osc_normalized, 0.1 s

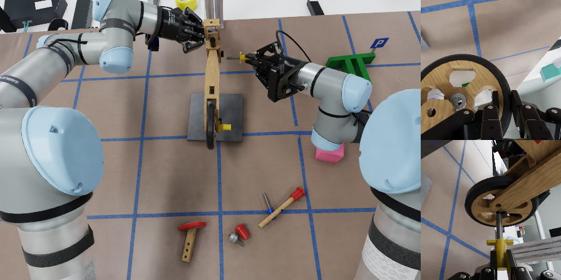R 715 -104 160, 65 69 -32, 45 -1 89, 14. L 801 9 164, 15 -83 -54, 97 1 24, 18. Camera 179 -17 801, 41 4 -91, -2 -100 -6

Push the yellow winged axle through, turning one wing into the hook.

[0.000, 0.000, 0.000, 0.000, 0.000, 0.000, 0.99, -0.008, 0.000, 0.001, 0.000, 0.000, 0.000, 0.99]
